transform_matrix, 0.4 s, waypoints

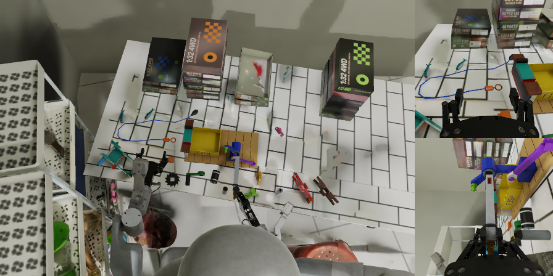R 340 -59 106, 89 45 -3, -1 -6 -100, 14. L 459 229 125, 96 -13 -27, -13 -99 0, 69. Camera 68 54 1236, 38 -1 -93, 2 -100 2
right matrix: 0.453 -0.009 0.891 0.340 -0.890 -0.058 0.452 -0.059 0.048 -0.998 -0.034 0.106; gripper: 0.014
left matrix: 0.264 -0.131 0.955 0.459 -0.034 -0.991 -0.127 0.229 0.964 0.001 -0.266 0.125; gripper: 0.069

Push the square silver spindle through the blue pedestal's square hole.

right matrix: 0.453 -0.001 0.891 0.350 -0.891 -0.026 0.453 -0.050 0.022 -1.000 -0.012 0.106; gripper: 0.000
